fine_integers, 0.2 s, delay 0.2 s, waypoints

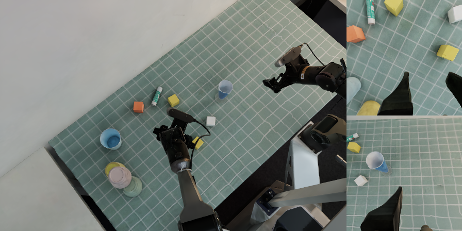R 254 -286 198, 55 1 -83, 0 -100 0, 100. L 323 124 127, 14 -18 -97, -89 -46 -4, 63. Camera 150 282 1161, 22 -19 -96, -65 -76 0
25407,-28598,19810,-30022,-40,-9091,9970,32281,12361,12657,25913,-15889,3277,6268

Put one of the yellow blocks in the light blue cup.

25352,-28597,19776,-30047,-93,-9138,10040,29866,8669,10231,23795,-18431,2505,6232
